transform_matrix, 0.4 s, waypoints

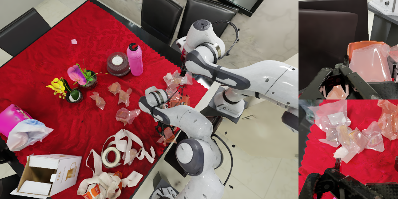R 359 -293 254, 0 0 -100, -36 93 1, 87. L 190 62 59, -81 46 -37, 49 87 0, 59. Camera 255 200 1022, 19 -26 -95, -80 -60 0
right matrix: -0.934 -0.358 -0.004 0.359 -0.358 0.934 0.004 -0.293 0.002 0.006 -1.000 0.254; gripper: 0.087
left matrix: -0.322 0.490 -0.810 0.190 0.181 0.872 0.455 0.062 0.929 0.000 -0.369 0.059; gripper: 0.059

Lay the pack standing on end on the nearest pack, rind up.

right matrix: -0.933 -0.359 -0.005 0.359 -0.359 0.933 0.003 -0.293 0.004 0.005 -1.000 0.255; gripper: 0.088
left matrix: -0.320 0.498 -0.806 0.201 0.184 0.867 0.463 0.055 0.930 0.000 -0.369 0.078; gripper: 0.078
